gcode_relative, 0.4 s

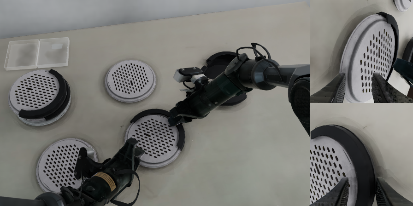R 343 -143 32, 2 58 -81, 36 -76 -54, 33. L 252 -22 41, 58 -51 -63, 48 -42 77, 33. Camera 7 -28 709, 50 -8 -86, -16 -99 0

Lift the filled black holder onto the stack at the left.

T1 G91 G1 X1.1 Y-1.0 Z-5.5 A0.1 B0.0 C0.3 S33.6
T2 G91 G1 X4.5 Y-5.3 Z-0.5 A0.1 B0.1 C0.0 S33.3
